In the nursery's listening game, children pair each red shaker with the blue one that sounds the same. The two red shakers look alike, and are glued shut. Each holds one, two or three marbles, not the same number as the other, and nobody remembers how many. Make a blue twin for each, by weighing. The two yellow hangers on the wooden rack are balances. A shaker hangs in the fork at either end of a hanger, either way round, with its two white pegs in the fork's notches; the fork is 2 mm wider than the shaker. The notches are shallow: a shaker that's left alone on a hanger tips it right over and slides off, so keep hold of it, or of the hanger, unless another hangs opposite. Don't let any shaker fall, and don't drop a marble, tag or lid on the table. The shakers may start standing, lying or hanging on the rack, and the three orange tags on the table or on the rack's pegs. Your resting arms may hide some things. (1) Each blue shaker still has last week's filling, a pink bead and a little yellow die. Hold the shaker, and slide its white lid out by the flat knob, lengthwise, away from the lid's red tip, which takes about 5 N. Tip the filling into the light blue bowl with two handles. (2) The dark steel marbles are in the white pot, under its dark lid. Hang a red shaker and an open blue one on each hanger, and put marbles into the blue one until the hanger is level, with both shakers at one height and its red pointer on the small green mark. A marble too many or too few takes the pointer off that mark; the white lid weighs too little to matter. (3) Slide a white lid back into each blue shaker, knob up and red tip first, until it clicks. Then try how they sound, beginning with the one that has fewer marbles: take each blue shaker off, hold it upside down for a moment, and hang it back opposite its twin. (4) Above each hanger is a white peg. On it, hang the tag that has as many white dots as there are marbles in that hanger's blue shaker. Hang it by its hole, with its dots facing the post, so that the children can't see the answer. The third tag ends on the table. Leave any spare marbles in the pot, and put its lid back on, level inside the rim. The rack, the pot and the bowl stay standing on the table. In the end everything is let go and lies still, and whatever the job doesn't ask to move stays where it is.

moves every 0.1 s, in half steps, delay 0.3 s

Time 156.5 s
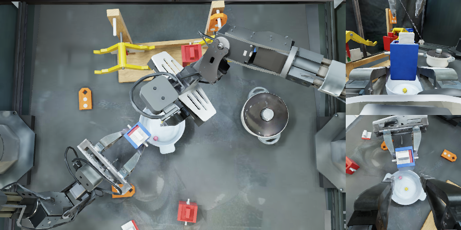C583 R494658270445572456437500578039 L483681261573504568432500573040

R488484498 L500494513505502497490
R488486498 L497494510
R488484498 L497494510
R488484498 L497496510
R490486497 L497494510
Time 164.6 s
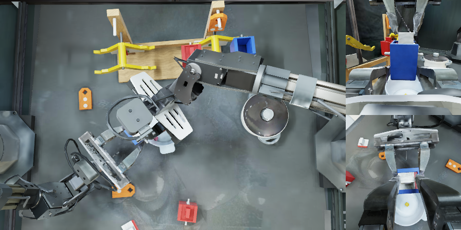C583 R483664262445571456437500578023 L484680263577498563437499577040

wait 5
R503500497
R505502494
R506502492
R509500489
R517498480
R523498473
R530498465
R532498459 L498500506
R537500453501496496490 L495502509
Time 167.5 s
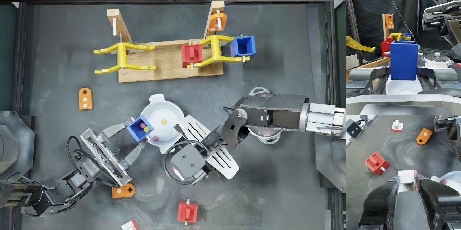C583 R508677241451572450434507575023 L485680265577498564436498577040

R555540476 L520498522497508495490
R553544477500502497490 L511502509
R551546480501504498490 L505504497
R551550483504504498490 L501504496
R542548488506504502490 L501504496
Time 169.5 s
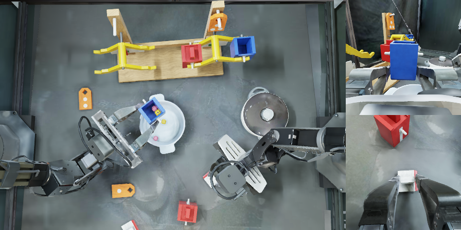C583 R528704234444571457438497578023 L491679275579498562438499579040

R511512491
R511510491
R511510491
R512510492
R511508491
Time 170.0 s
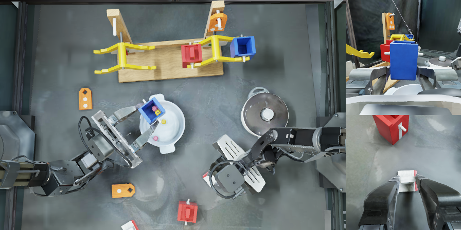C583 R528706234444571458438498578023 L491679274579498562438499579040

R511508491
R512508492
R512508492
R512508492
R512508492
R511506491
R509506492
R505504494
R504504495
R504504495
R507504495
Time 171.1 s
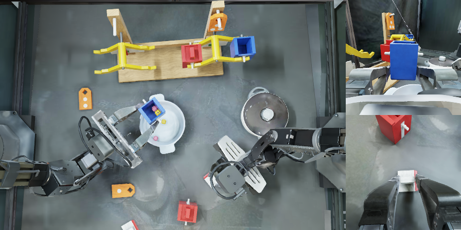C583 R529706233445571457437498578023 L491679274579498562438499579040

R505504497
R505504497
R504502495
R504502495
R504502495
R505504497
R505504497
R504502498
R504502498
R504502495
R504502495
R504502498
R504502498
R504502498
R504502498
R504502498
R504502498500500500520 L500500500532500524490
R504502498500500500520 L500500500565500550490
R501502498500498500516 L501500498582500564490
L501498498585500567490
R506496502 L501496498585500567490
R509488508 L501498498585500567490
R517476517 L501498498583500565490
R519464524 L501498498585500564490
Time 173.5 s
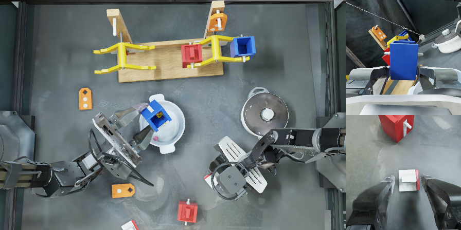C583 R529707233445572456436498577041 L491680275579499561453435560040

R524460528 L501498498585500564490
R525458529 L501496498585500564490
R517468511503510503517 L501494498585500564490
R505480497506518502517 L501494498585500564490
R496484481506526502510 L503496500583500565490
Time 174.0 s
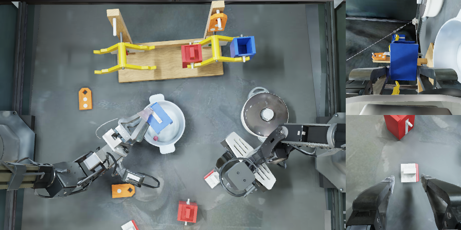C583 R534701235446572456436499576041 L491680275580500560503400497040

R491482471504530501500 L502496501583500565490
R482474469502536501500 L500498503585498564490
R479470466500540503500 L497500503585498567490
R475462461496542502500 L497500503553498540490
R468454457493544502500 L496498505520498514490
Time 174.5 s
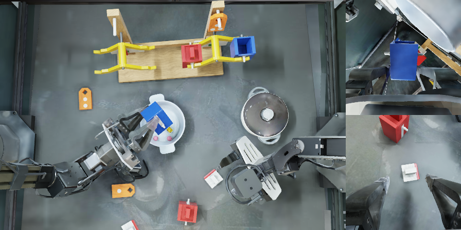C583 R535697233439573468449496586058 L491679274580501560549441436040

R464450453490544499500 L495500506
R462448449490542499500 L495500506
R466452445490542497500 L495500506
R468460444491542492500 L495498506
R472472453496536486500 L495498506465498473490
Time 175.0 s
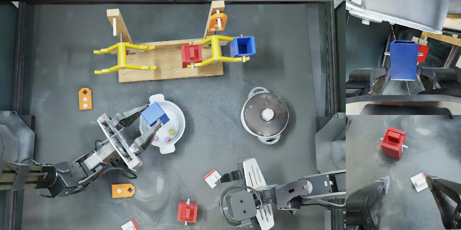C583 R530690224433573486478499598058 L491679274580501560559474423040

R473482461499534483500 L495498506427500444490
R475492474503526481500 L498500506407500427490
R479496482506518484500 L499496504403498423490
R477502491504510493500 L499494504401498422490
R475508495 L500492503401498419490
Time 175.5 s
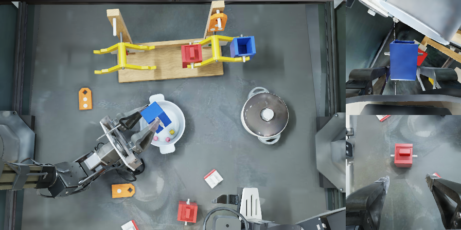C583 R525685213439580502507503600058 L491680275580501560549441436040

R471510497 L500488500401498419490
R469510500 L501484498401500419490
R473500501 L502478501434498452490
R479494503 L500474503465498486490
R483488501 L495472509475498508490
